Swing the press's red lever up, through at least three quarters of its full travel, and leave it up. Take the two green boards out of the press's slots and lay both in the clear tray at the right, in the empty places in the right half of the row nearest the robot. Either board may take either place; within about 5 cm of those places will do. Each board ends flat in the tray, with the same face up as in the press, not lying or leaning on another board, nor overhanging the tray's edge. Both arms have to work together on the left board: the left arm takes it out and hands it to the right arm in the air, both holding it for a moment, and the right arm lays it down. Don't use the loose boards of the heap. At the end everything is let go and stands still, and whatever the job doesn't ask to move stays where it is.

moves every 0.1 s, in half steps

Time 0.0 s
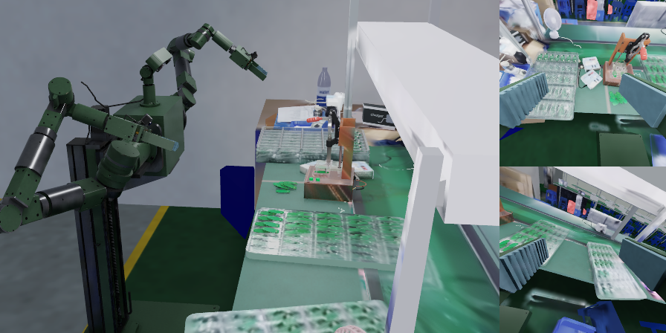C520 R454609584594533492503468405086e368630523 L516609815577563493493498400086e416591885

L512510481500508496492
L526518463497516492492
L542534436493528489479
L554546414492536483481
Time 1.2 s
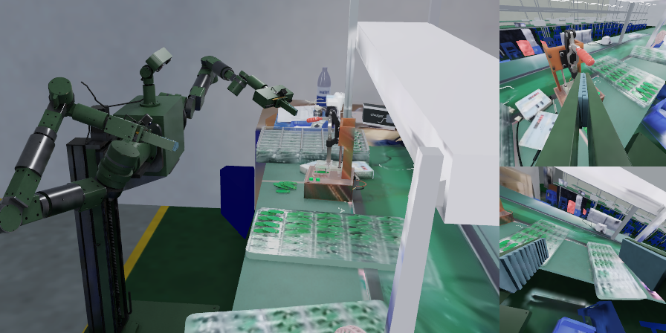C520 R454609584594533492503468405086e368630523 L544636767565535433428499430000e453609889

L516514482500508496500
L506504497
L504496502
L504496504
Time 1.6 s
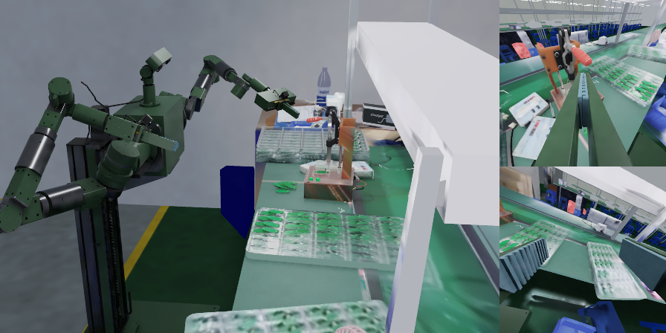C520 R454609584594533492503468405086e368630523 L546637766564535432427500432000e456608888

L502496504
L502494502
L502496502
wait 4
L511518489
L524538478
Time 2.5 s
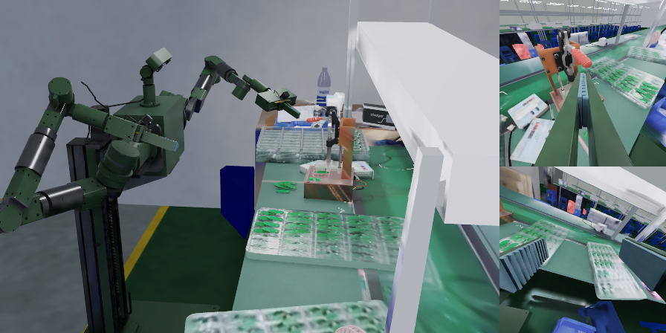C520 R454609584594533492503468405086e368630523 L547638764564534431427500432000e459609887

L533558469
L538566462
L544548453
L545524449
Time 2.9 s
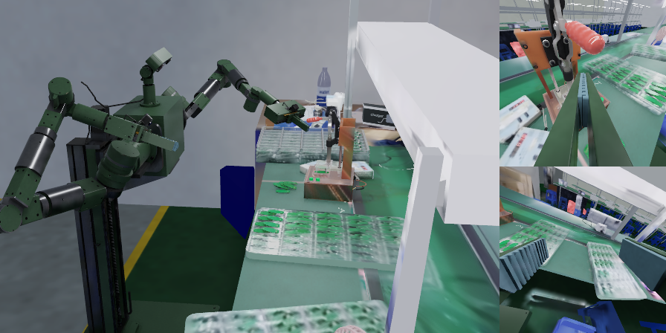C520 R454609584594533492503468405086e368630523 L556647756564534431427500432000e472611881

L534500456
L521492466
L502480484
L490472499
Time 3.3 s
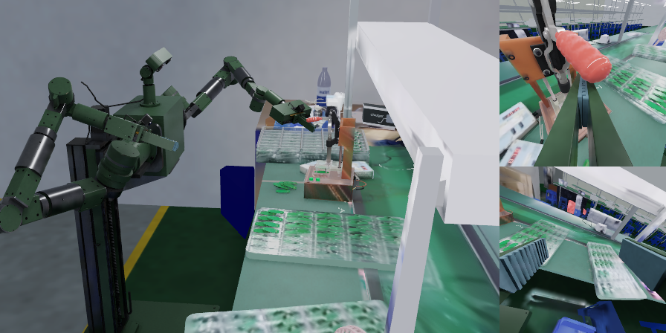C520 R454609584594533492503468405086e368630523 L559646751564535432427500431000e478607876

L486458503
L486450503
L492442501
L498436500
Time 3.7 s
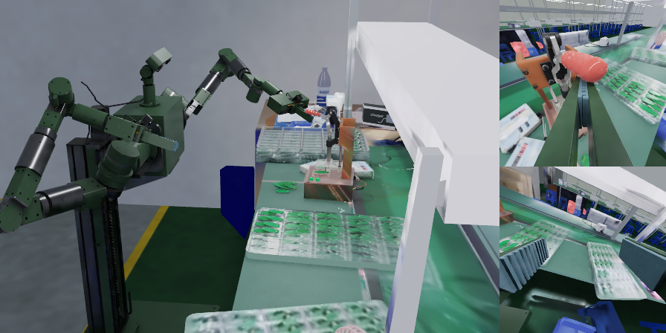C520 R454609584594533492503468405086e368630523 L557636752564536432427499431000e473597875

L506436497
L512436495
L521438494
L528440495
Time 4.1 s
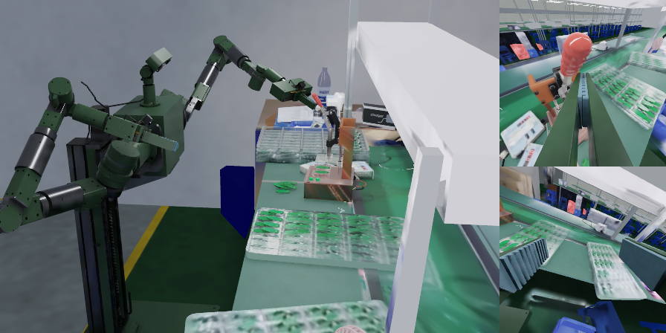C520 R454609584594533492503468405086e368630523 L560623750564535431427499432000e469583869

L536448494
L541454492
L549464489
L553472489
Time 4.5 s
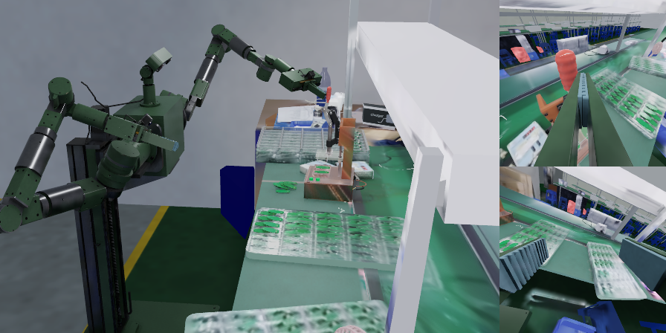C520 R454609584594533492503468405086e368630523 L569614748564534431426500432000e469572860

L557486488
L559494488
L555506488
L551512489
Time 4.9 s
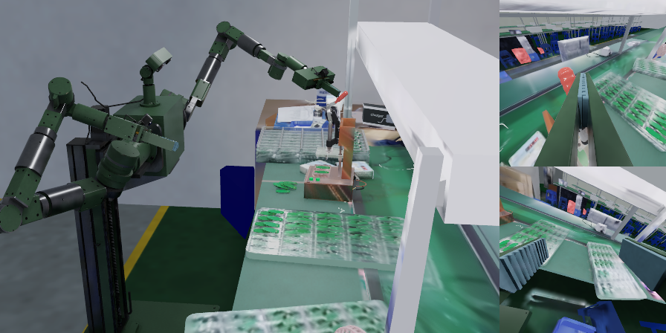C520 R454609584594533492503468405086e368630523 L581612746564534431427500432000e475569852

L541516492
L532516495
L516510496
L504504498
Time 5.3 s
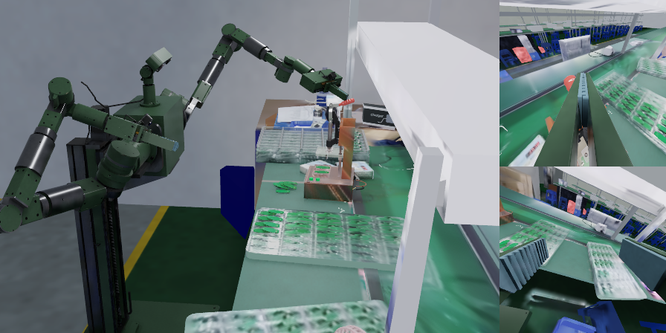C520 R454609584594533492503468405086e367629523 L587615745564535432427500431000e479570850

hold
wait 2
R516510519503504506500 L483490510500500500514
R530520537507508511500 L464480518500500500506
R550538561510514523494 L440478526500496500500
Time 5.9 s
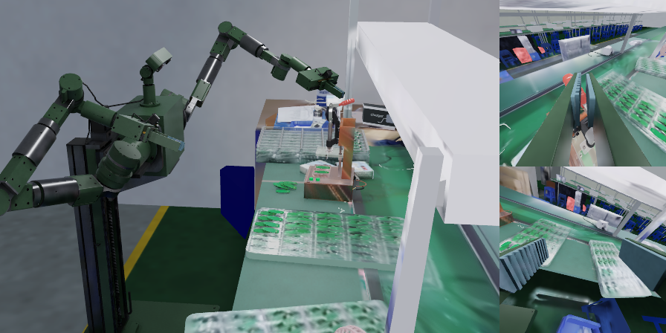C520 R459611590592538490501473404084e361615531 L582613747564535432427500431005e474568852

R567550582513518529494 L423486534502492502500
R573556589513520533492 L405506540504484502505
R573556589514520535494 L392524543508478501505
R573558591514520535493 L398552540508476503506
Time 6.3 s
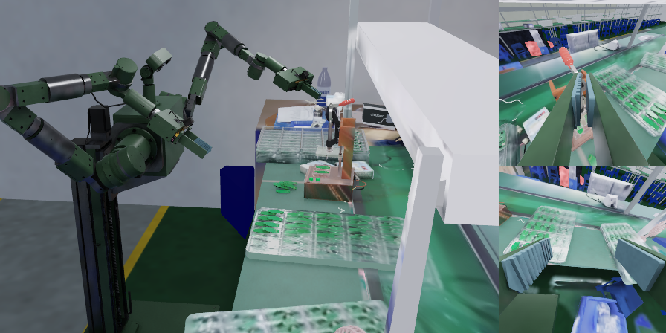C520 R474622609579559484492484402075e361568562 L561617756572539443437502423007e462570863

R574558593513520533494 L407568535508474503500
R574556593513518533493 L434594527509474505500
R574556593513518533494 L456612519508476503500
R574556593515520533493 L473624515508478503506e591548485
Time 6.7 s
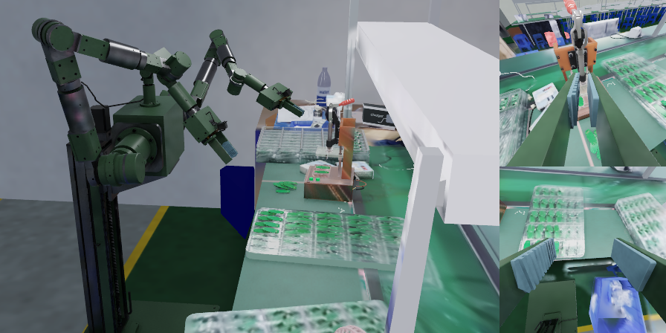C520 R490633629560578482480492402066e391541591 L548638761580544460453506412012e469580866

R572556593515520533494 L479628508509478505506
R572556593515518533493 L494628505509478505505
R572558595515518533495 L508630499507480507500
R572556595515520531493 L518616496507482507500e600534416
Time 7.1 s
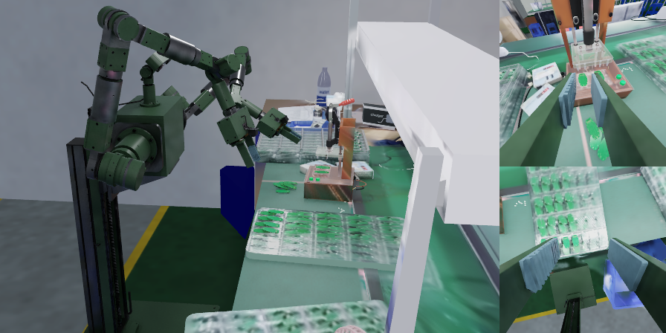C520 R504642647541590485470498405059e423538606 L548660762584548474466509406018e492595859

R572556595517520530494 L521598494508484503500e584522413
R570556595517520532493 L535570490504492502500
R570556595515520533494 L543556490
R568554592515518531493e656592529 L544538494
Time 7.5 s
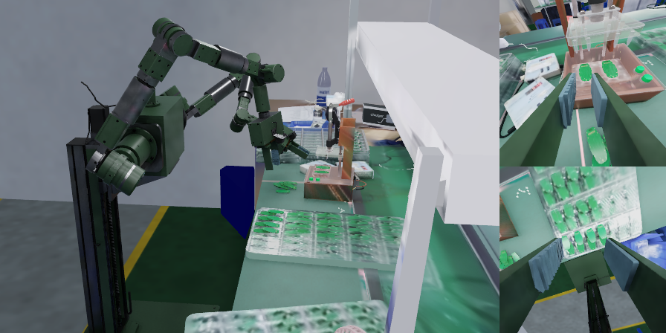C520 R521654670515599493454501411048e457551619 L557676761585550482473511404018e504600848

R565554590515518531495e649606519 L535530492
R549542565512512523500 L518514494
R529530545508508515500 L504504500
R514512523503504508500
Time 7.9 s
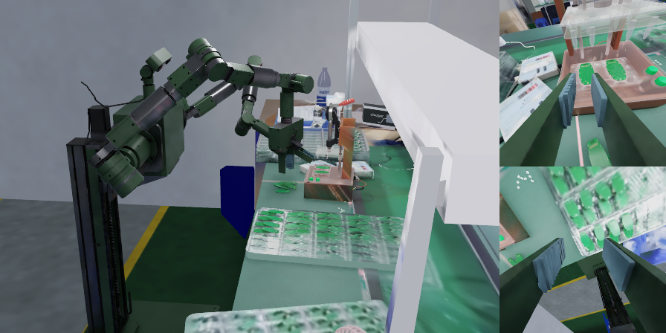C520 R531661682501600500446500416045e477566623 L560679760585550482473511404018e506603847

R503506506e517516492 Le502510502
Re511508485 Le502510502
hold
hold
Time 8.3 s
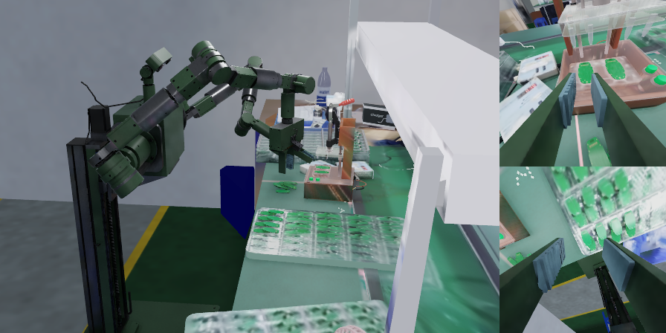C520 R531662683500600500447500415045e479568622 L560679760584550481472511405018e506604847

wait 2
L512510495
L525520489
L521520490
L513512493
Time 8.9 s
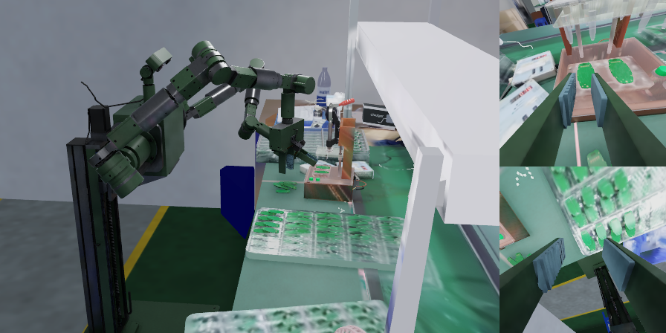C520 R531662683500600500447500415045e479568622 L564682759584550482473512405018e507606845

L508506497
hold
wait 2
L502502498
L506506497
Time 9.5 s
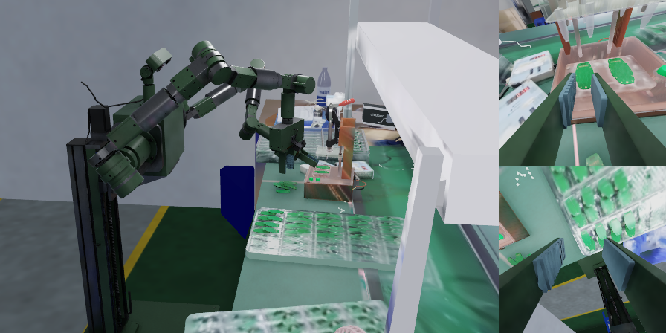C520 R531662683500600500447500415045e479568622 L565683758585550482472512405018e508606845

L508506497
L506506497
L502504500
hold
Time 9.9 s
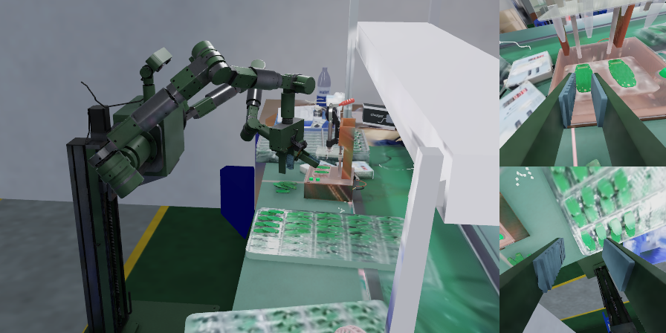C520 R531662683500600500447500415045e479568622 L566684758585550482472512405018e508607844

L500500498500500500509
L500502496500500500509
L498502498
hold
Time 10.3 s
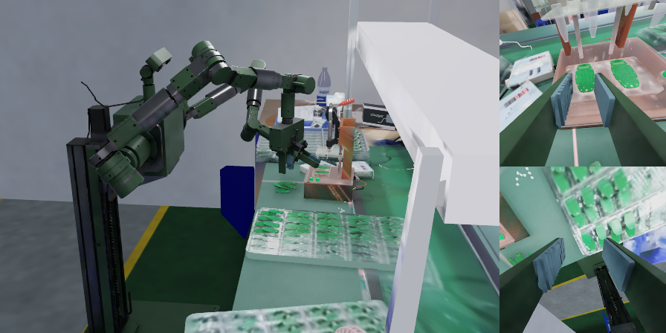C520 R531662683500600500447500415045e479568622 L566684759585550482473512404026e509607844

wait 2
L502500498
L504498498
L508500497
L508500497
L508500497
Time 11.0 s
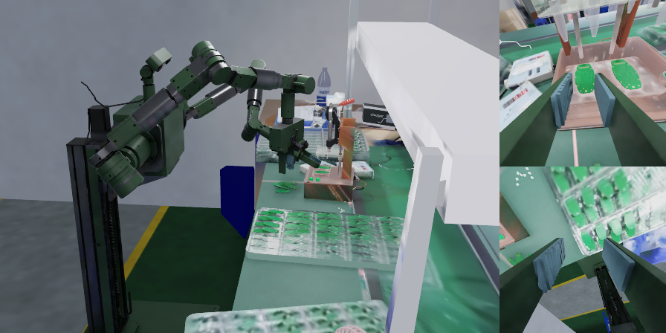C520 R531662683500600500447500415045e479568622 L567684758585550482473512404026e509606844

L510500497
L508500497
hold
hold
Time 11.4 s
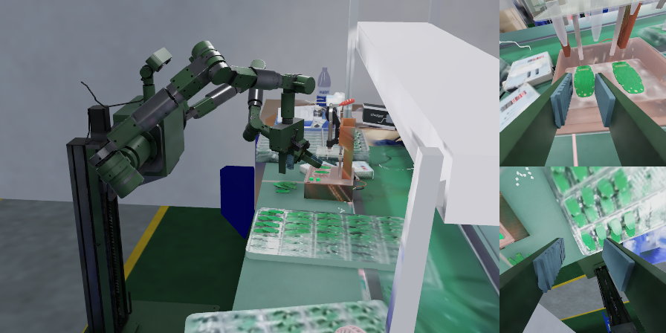C520 R531662683500600500447500415045e479568622 L568684758585550482473512404026e509606844

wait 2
L500502498
L500504498
L500502496
L500502496
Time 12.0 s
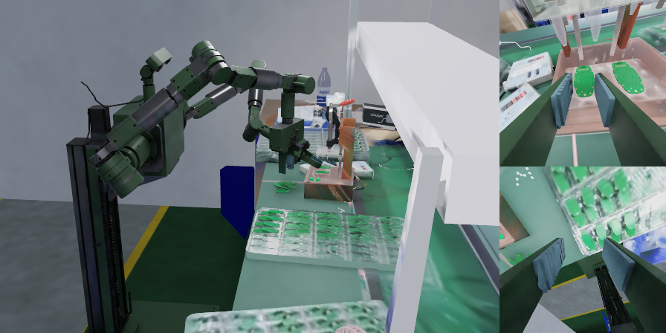C520 R531662683500600500447500415045e479568622 L568684758585550483473512404026e509607843

L500502496500500500494
L500502496500500500494
L500500496
L496498500
